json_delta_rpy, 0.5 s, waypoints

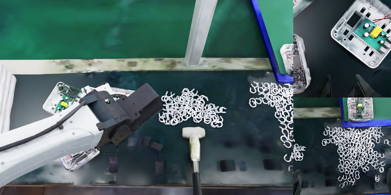R 275 -356 308, 47 -1 -88, -1 -100 1, 98. L 245 116 81, 37 19 -91, 47 -88 1, 28. Camera 21 13 712, 43 2 -90, 1 -100 -2

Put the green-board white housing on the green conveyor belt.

{"right": {"position": {"x": -0.1, "y": 0.0, "z": 0.0}}, "left": {"position": {"x": -19.1, "y": 67.3, "z": -31.1}, "rotation": {"roll": 6.2, "pitch": -8.7, "yaw": 9.3}}}
